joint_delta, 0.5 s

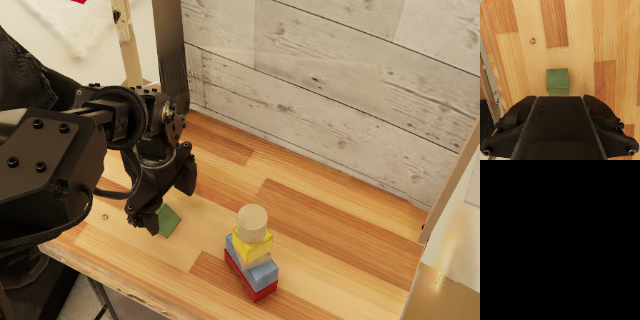R joints 14 11 36 1 44 -69, 263 63 48, 0 0 -100, 99 -16 0, 50. Camera -12 -155 636, 51 24 -83, 43 -90 0

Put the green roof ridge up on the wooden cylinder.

R520511502503485486501
